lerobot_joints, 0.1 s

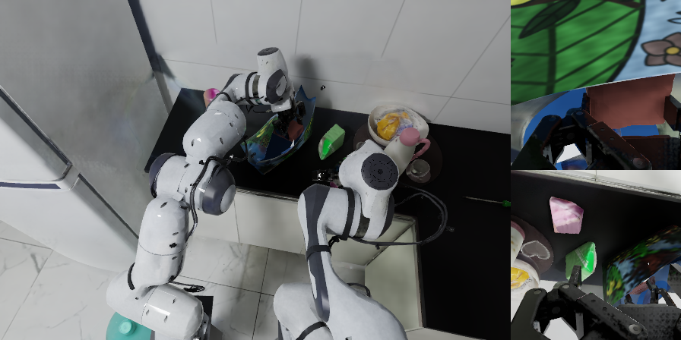R joints -4 -64 -6 -160 -1 126 -12, 349 -266 312, 49 0 -87, -3 100 -1, 88. L joints -20 39 -7 -68 -17 105 114, 635 -174 163, -15 -32 -93, 69 -71 14, 70. Camera -121 -50 1087, 53 2 -85, 2 -100 -1
{"right_j1.pos": -4.4, "right_j2.pos": -63.5, "right_j3.pos": -5.8, "right_j4.pos": -159.7, "right_j5.pos": -1.5, "right_j6.pos": 125.9, "right_j7.pos": -11.6, "right_grip.pos": 100, "left_j1.pos": -19.7, "left_j2.pos": 38.7, "left_j3.pos": -7.5, "left_j4.pos": -67.8, "left_j5.pos": -16.9, "left_j6.pos": 105.1, "left_j7.pos": 114.1, "left_grip.pos": 80}

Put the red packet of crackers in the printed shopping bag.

{"right_j1.pos": -4.4, "right_j2.pos": -63.5, "right_j3.pos": -5.8, "right_j4.pos": -159.7, "right_j5.pos": -1.5, "right_j6.pos": 125.9, "right_j7.pos": -11.6, "right_grip.pos": 100, "left_j1.pos": -23.6, "left_j2.pos": 39.2, "left_j3.pos": -5.1, "left_j4.pos": -68.2, "left_j5.pos": -10.7, "left_j6.pos": 108.2, "left_j7.pos": 111.4, "left_grip.pos": 80}
